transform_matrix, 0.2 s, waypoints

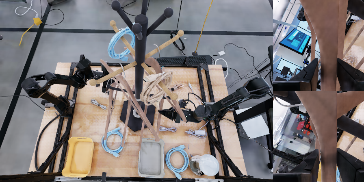R -48 -109 216, 15 99 -1, 49 -9 -87, 19. L 135 125 206, -20 -98 1, -49 9 -87, 19. Camera -308 11 1026, 42 1 -91, 2 -100 0
right matrix: 0.858 0.491 0.149 -0.048 -0.123 -0.086 0.989 -0.109 0.499 -0.867 -0.013 0.216; gripper: 0.019
left matrix: -0.846 -0.493 -0.202 0.135 0.179 0.094 -0.979 0.125 0.502 -0.865 0.008 0.206; gripper: 0.019

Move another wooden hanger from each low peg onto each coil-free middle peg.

right matrix: 0.857 0.500 0.129 -0.040 -0.104 -0.078 0.992 -0.119 0.506 -0.863 -0.015 0.223; gripper: 0.000
left matrix: -0.845 -0.498 -0.194 0.136 0.171 0.093 -0.981 0.138 0.506 -0.862 0.007 0.209; gripper: 0.001
